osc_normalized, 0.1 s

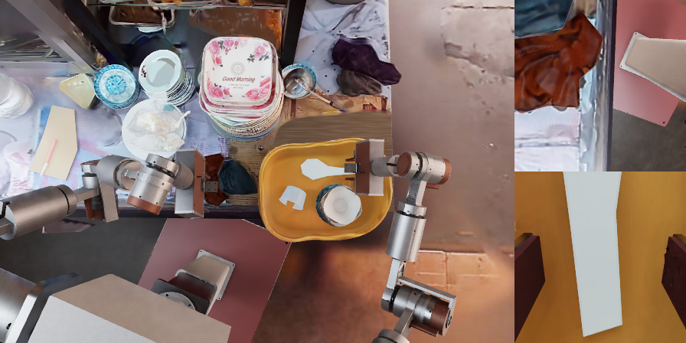R 561 -307 32, -1 24 -97, 93 37 8, 50. L 319 51 185, -6 -19 -98, -91 -39 13, 84. Camera 308 -109 1258, 11 5 -99, 39 -92 0

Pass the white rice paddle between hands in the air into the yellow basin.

[-0.006, -0.002, 0.022, 0.000, 0.000, 0.000, -0.18, 0.000, 0.000, 0.000, 0.000, 0.000, 0.000, -0.99]
